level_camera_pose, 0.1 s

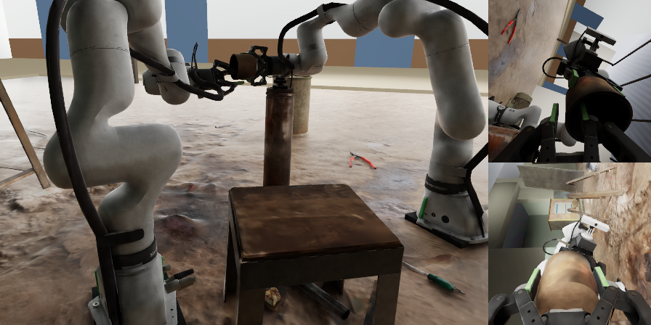R -11 101 1443, -92 0 -38, 0 100 0, 86. L -17 137 1397, 92 -1 39, -18 -90 39, 37. Camera 555, 0 32 95, 100 0 0
R497525611408500462500600500086 L496534599592499539482410539037

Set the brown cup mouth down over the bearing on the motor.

R497525611408499462500600499045 L496534599592499539482410539036
